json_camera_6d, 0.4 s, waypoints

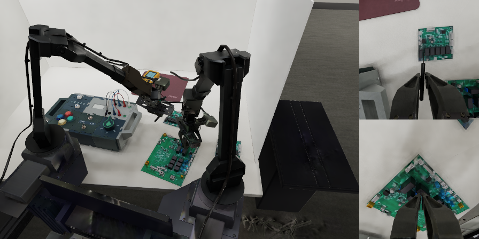R 21 106 976, -9 75 65, 38 63 -68, 0. L -82 -23 1036, 17 36 92, 89 34 -30, 7. Camera 819, 0 -69 -72
{"right": {"position": [0.021, 0.106, 0.976], "rotation": [0.922, -0.186, 0.339, 0.377, 0.632, -0.677], "gripper": 0.000}, "left": {"position": [-0.082, -0.023, 1.036], "rotation": [0.416, -0.869, 0.267, 0.893, 0.336, -0.299], "gripper": 0.007}}

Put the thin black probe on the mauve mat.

{"right": {"position": [0.015, 0.096, 0.965], "rotation": [0.707, -0.494, 0.507, 0.707, 0.523, -0.476], "gripper": 0.068}, "left": {"position": [-0.053, -0.122, 1.144], "rotation": [0.443, -0.863, 0.242, 0.872, 0.352, -0.339], "gripper": 0.000}}
